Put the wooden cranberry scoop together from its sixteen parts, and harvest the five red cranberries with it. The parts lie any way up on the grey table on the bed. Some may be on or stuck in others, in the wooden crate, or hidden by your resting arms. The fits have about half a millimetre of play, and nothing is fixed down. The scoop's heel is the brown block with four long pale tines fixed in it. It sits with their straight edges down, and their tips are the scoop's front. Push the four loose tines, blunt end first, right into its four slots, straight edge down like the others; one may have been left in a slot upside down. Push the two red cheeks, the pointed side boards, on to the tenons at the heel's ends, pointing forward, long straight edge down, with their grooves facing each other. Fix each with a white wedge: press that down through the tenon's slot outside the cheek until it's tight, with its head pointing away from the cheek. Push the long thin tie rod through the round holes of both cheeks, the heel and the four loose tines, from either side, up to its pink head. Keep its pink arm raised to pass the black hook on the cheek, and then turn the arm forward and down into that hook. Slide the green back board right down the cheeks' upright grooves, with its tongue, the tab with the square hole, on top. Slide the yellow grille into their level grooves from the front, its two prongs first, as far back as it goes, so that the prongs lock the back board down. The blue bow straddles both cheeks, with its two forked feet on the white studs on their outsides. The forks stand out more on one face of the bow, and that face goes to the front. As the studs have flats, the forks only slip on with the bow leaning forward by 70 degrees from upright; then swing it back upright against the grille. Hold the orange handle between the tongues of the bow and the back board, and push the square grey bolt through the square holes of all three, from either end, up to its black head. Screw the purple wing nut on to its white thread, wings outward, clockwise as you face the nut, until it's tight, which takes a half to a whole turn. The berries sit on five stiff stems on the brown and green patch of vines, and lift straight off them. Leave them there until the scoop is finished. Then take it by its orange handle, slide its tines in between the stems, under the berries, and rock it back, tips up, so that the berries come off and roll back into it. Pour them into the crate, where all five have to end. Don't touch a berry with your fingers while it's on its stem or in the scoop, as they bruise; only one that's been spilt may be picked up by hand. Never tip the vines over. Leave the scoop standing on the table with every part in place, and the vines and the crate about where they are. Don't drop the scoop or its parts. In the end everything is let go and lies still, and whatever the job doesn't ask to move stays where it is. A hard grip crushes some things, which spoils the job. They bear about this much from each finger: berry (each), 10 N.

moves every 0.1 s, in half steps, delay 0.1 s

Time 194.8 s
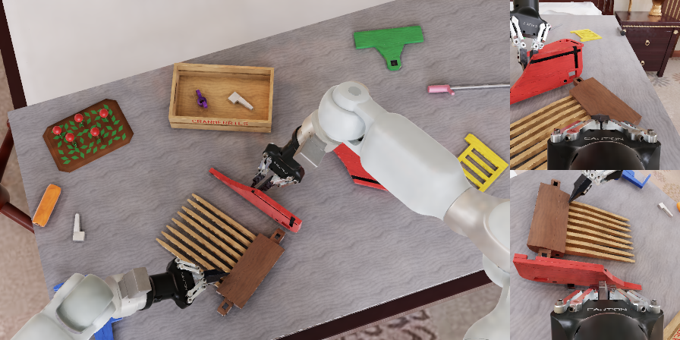C570 R505831358446581477424465555012e604748307 L494832314581553526530500405000e388759226

R497502497 L510514502
R497502497 L508512502
R497502497 L508514502
R497502497 L508514502
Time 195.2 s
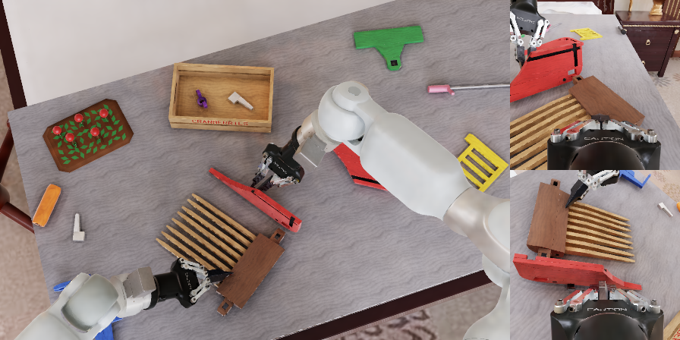C570 R505831358446581477424465555012e604748307 L496834315581553526530501405000e388760228

L508516502
L504514499
L503514495
L501514494
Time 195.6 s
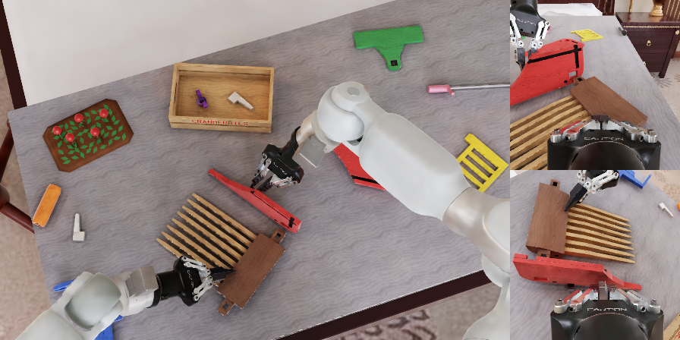C570 R504831358446581477424465555012e603748307 L497834316581552526530501405000e389761229

L501514494
L501514494
L501514494
L501514494
L501514494
L499514494
L500514492
L502514492
L499514494
L499514494
R498506493 L502514492
R497510489500498500490 L502514492
R498510489 L499514494
R498506491 L499514494
R494502490 L502514492
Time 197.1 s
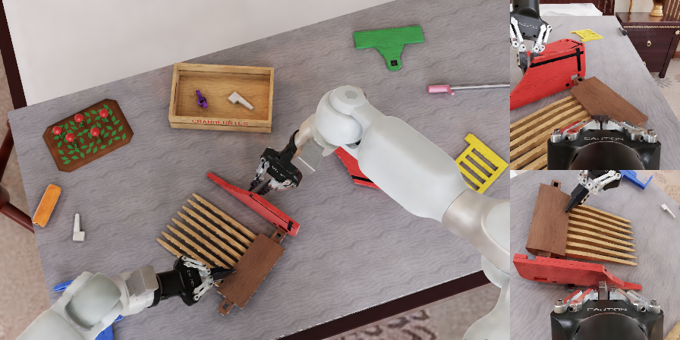C570 R503832356446581476424465555012e603749307 L497834316581552526530501405000e389761229

R496500491 L502514492
R498500493 L499514494
R496500491 L499514494
R496500493 L500514492
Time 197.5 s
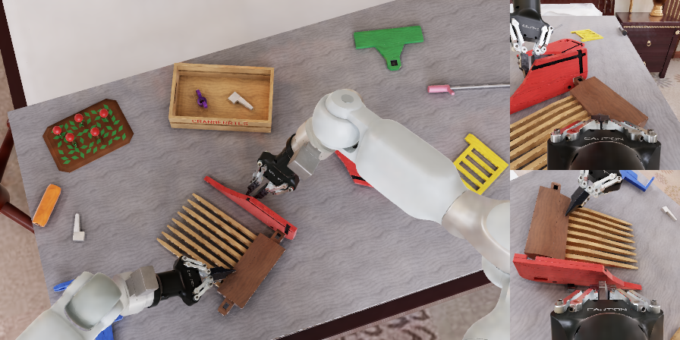C570 R502833354446581476424465555012e604749307 L497834316581552526530501405000e389761229

R499498498 L502514492
R500498500 L501514494
L499514494
L500514492
L500514492
L499514494
L499514494
L502514492
L500514492
L499514494
L499514494
L500514492
L500514492
R497500495 L499514494
R490500489 L499514494
